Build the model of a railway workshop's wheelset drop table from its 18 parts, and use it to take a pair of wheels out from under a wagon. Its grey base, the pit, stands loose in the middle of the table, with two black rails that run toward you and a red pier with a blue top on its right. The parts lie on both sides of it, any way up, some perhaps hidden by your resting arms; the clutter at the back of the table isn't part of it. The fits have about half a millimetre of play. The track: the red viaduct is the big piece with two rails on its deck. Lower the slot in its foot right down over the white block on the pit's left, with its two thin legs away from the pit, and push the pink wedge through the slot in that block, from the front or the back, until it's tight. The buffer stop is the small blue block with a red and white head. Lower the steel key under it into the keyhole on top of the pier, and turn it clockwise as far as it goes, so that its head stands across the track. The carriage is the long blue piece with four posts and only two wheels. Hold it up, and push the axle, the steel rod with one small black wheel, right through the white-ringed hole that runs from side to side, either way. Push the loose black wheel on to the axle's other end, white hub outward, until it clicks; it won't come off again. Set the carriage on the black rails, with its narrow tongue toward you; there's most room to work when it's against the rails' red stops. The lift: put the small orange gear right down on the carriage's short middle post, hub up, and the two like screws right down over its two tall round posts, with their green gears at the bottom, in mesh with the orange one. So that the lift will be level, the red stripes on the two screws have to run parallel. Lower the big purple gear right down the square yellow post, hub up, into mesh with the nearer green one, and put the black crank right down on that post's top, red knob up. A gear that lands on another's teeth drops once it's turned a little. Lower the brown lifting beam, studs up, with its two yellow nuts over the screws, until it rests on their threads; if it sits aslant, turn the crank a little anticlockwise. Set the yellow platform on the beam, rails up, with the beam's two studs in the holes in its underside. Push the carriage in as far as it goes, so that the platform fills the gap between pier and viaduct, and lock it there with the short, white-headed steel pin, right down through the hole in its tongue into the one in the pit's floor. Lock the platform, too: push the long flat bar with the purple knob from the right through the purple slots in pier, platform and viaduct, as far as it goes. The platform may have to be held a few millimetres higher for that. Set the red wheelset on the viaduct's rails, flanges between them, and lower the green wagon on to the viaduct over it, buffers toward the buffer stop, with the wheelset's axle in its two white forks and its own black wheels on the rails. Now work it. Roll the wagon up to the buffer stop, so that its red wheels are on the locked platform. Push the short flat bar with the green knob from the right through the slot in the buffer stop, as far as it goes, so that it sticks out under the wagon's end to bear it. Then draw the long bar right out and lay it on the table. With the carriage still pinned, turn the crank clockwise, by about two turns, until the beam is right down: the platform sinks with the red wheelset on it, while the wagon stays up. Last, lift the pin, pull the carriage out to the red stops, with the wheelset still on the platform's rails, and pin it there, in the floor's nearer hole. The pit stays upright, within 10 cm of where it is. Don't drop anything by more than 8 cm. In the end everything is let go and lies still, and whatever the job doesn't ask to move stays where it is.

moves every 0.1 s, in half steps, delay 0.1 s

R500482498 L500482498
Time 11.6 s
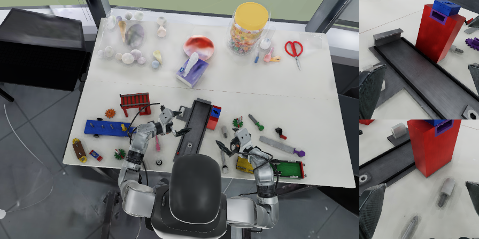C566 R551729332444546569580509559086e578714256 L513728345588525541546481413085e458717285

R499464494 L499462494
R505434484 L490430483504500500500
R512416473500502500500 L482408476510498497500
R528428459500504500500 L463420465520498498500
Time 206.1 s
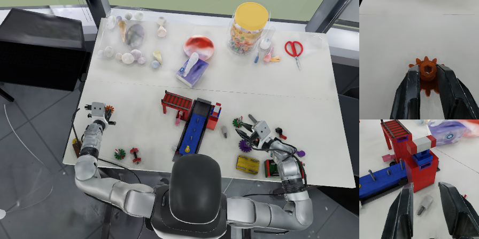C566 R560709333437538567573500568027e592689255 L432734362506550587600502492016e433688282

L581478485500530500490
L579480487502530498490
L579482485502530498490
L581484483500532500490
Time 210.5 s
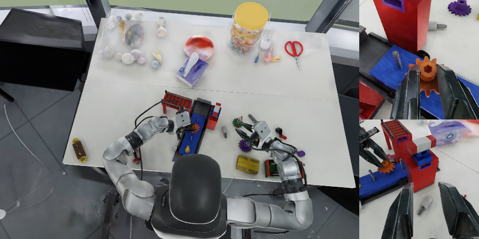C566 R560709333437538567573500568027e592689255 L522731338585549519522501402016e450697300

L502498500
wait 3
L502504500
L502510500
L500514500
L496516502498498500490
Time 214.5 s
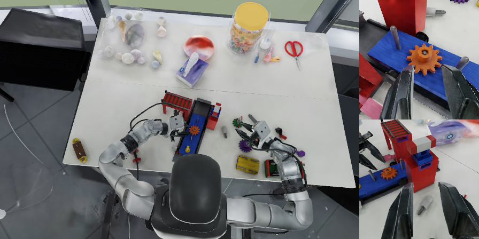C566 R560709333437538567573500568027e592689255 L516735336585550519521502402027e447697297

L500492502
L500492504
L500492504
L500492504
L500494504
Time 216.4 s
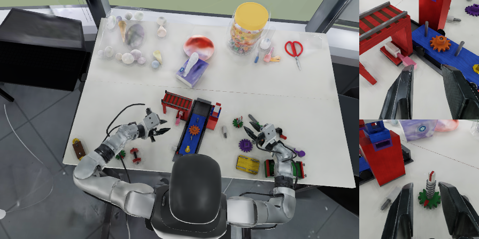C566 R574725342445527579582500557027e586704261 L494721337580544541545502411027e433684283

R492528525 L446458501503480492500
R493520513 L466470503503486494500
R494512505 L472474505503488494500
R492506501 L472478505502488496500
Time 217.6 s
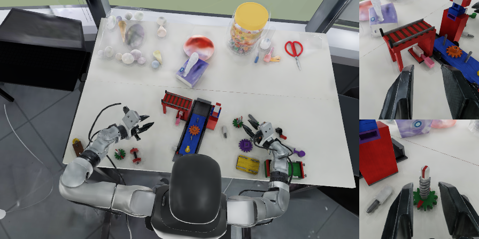C566 R574730346445526580582500557027e584707265 L479708338574536557561502421027e431669275

L486504499
L490508499
L490510501
L490510501
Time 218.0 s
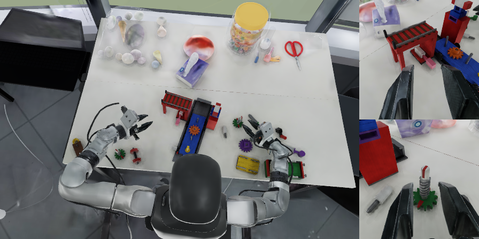C566 R574730346445526580582500557027e584707265 L479707338573535558562502421027e432667274

L490510501
L490510501
L494506499
L498504498
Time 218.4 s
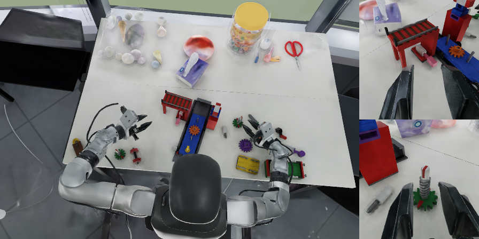C566 R574730346445526580582500557027e584707265 L478708338573536559562501422027e431667274

hold
hold
hold
R495504511
R488508519
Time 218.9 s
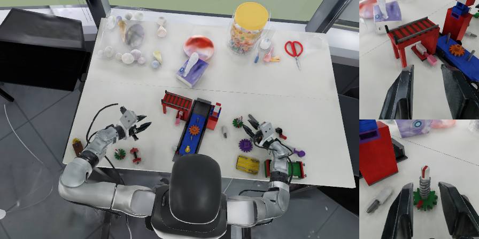C566 R573730346445526579582500557027e583707266 L477708338572537559563501422027e431667274

R492510517
R495512512
R495510512
R493508515
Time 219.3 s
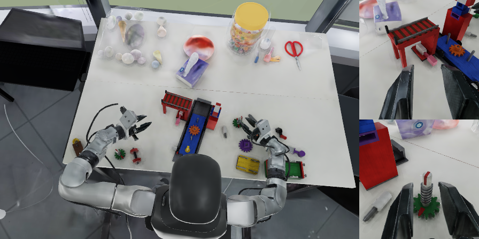C566 R571731349445526579582500557027e582707269 L477708338572536559563501422027e431667274

R493508513
R497508510
R497508510
R495508511
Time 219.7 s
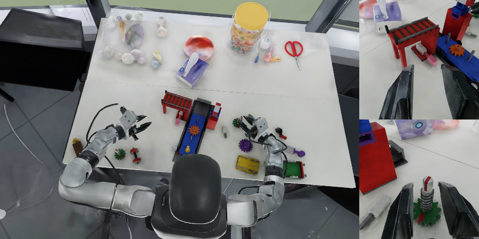C566 R570732351445526579582500557027e581708271 L477708338572537559563501422027e431667274

R495506509
R498504504
hold
hold
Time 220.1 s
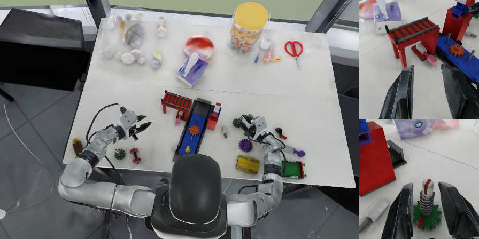C566 R569732352445526579582500557027e580708272 L477708338572537559563501422027e432667274

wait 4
R500500500500500500474
R500500500500500500474
R500500500500500500487
R500500500500500500491
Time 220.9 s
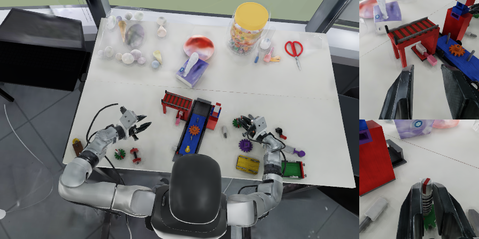C566 R569732352445527579582500557011e580708272 L477708338572537559563501422027e432667274

R500484500500500500491
R500468500500500500491
R498448498
R500438498
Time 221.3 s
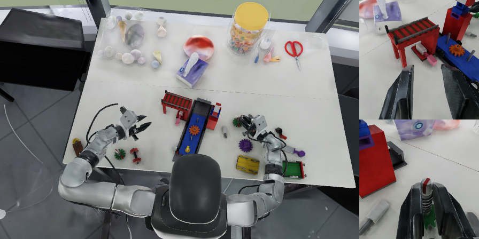C566 R569729353445527579582499557011e581707272 L477708338572537559563501422027e432667274

R500458498
R498480498
R502494500
R504494500
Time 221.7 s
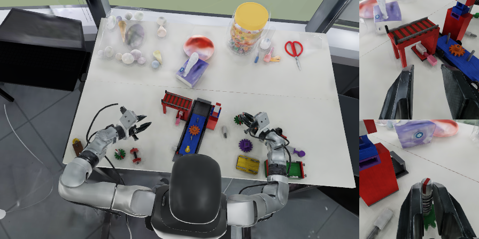C566 R569724353445527579582499557011e584705270 L477708338572537559563501422027e432667274

R504496500
R504494500
R504496498
hold
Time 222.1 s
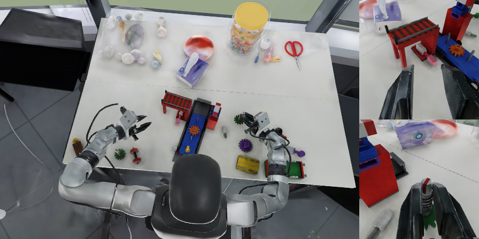C566 R569723353445527579582500557011e584705270 L477708338572537559563501422027e432667274

hold
hold
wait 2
R491482511
R480462522500504500491
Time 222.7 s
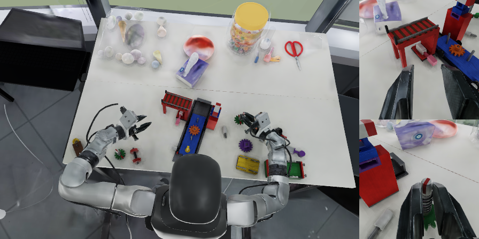C566 R569723352445527579582500557011e584704271 L477708338572537559563501422027e432667274

R465430539500508500491
R452412551500508500491
R445406553500512502491
R440414548496516502491
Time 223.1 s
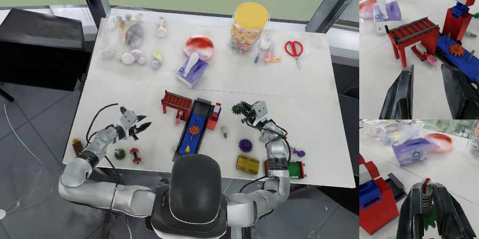C566 R563709360449525583585499553011e584701276 L477708338572537559563501422027e432667274

R432422542494520503491
R423422541496524500491
R422446525496528500491
R425466513496532498491
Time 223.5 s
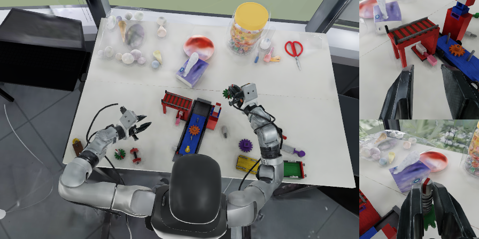C566 R551693368461524589591500541011e579697287 L477708338572537559563501422027e432667274

R440476504496528498491
R443490489498528498491
R444512477500532498491
R445518473502528498491
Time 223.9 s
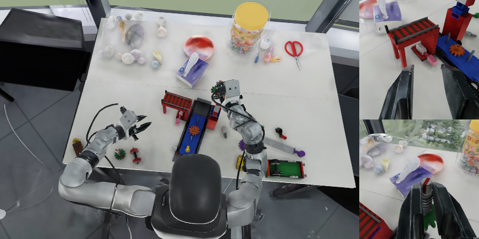C566 R539691368477527594597501523011e568700294 L477708338572537559563501422027e432667274

R459528468502528496491
R460540461502524496491
R456548454502522498491
R464544455504522498491
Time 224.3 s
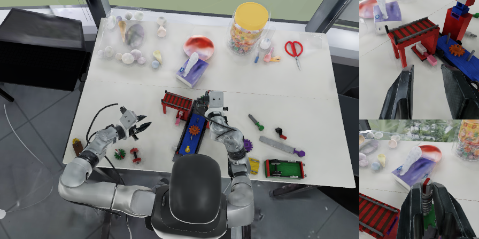C566 R531698362492528596600502508011e557709293 L477708338572537559563501422027e432667274

R466538459506516497491
R473532464506512497491
R473524470506508497491
R474514478504506498491
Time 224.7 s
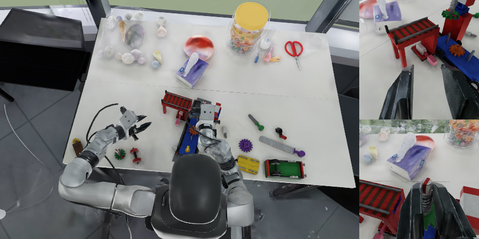C566 R528707355503528596600501496011e552716286 L477708338572537559563501422027e432667274

R479512486
R481514490
R483516492
R483514493504500500491
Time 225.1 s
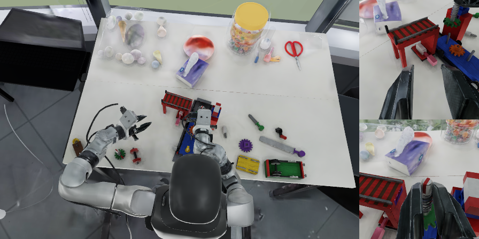C566 R527710352507528596600500493011e551718283 L477708338572537559563501422027e432667274

R483512493
R485512493
R483512493
R486508495
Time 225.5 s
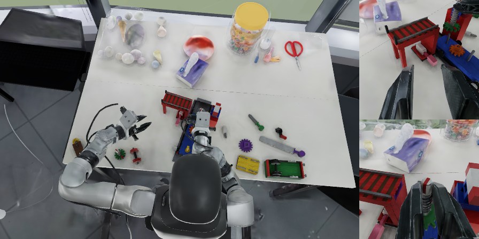C566 R526713352508527596600500492011e551720281 L477708338572537559563501422027e432667274

R486502497
R486498497
R486498497
R486498497
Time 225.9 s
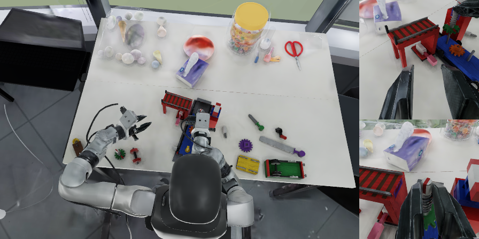C566 R526714352508527596600500492011e552720280 L477708338572537559563501422027e432667274

R486498497
R490498497
R494498499
R496498498
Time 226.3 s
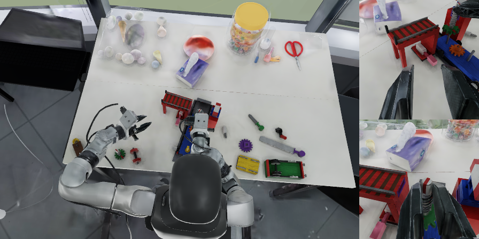C566 R525714351507526596600500493011e551720280 L477708338572537559563501422027e432667274

hold
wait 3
R500506500500502500491
R502512502
R502516502498502502491
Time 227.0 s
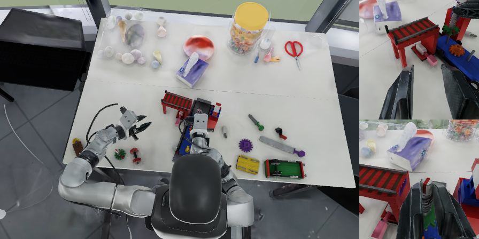C566 R524714351507526596600500493011e551720280 L477708338572537559563501422027e432667274

R502516502
R504514502
R502512500
R502512500
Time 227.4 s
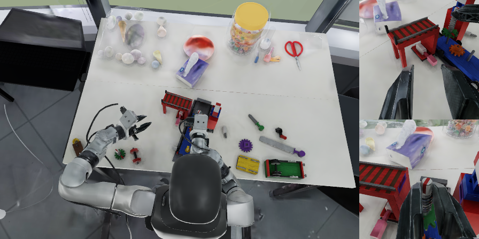C566 R525716351507527596600501492011e551721279 L477708338572537559563501422027e432667274

R502514500
R500520500
R500524500
R500518500
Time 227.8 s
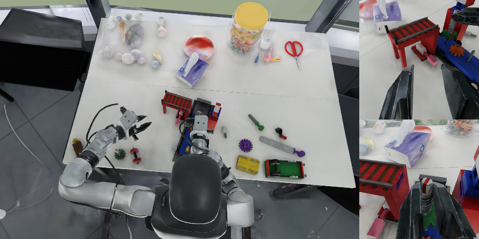C566 R525718351508527596600501492011e552721278 L477708338572537559563501422027e432667274

R500516502
R500518502
R500518502
R500516500
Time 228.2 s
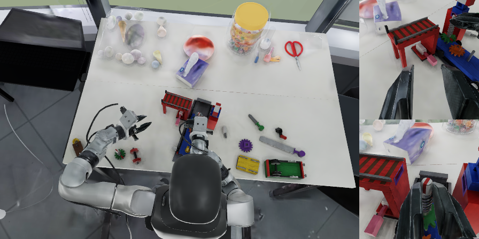C566 R525721351507527596600501492011e552722277 L477708338572537559563501422027e432667274

R500516500
R500516500
R500516502
R500518502
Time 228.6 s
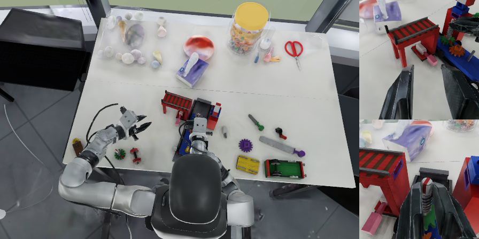C566 R525724351507527596600501492011e552722276 L477708338572537559563501422027e432667274

R500516500
R502514500
R502508500
R502506500
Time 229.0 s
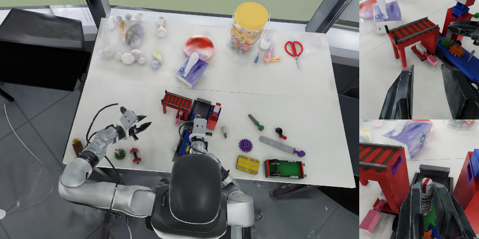C566 R525726351507526596600501492011e552722275 L477708338572537559563501422027e432667274

R502506500
R502506500
R500506500
R500506500
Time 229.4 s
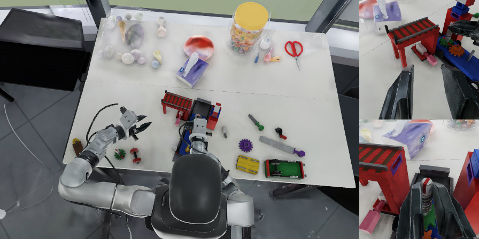C566 R525726351507526596600501492011e552722275 L477708338572537559563501422027e432667274

R502506500
R500506498
R500504498
R500504498
R500504498
R500504498
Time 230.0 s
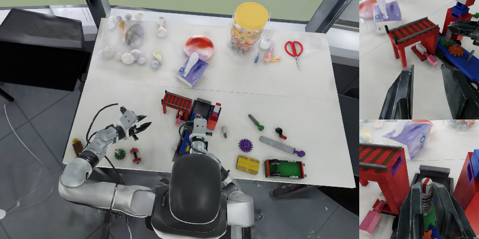C566 R525726351507526596600501492011e552722275 L477708338572537559563501422027e432667274

hold
hold
hold
R500500500500502500514
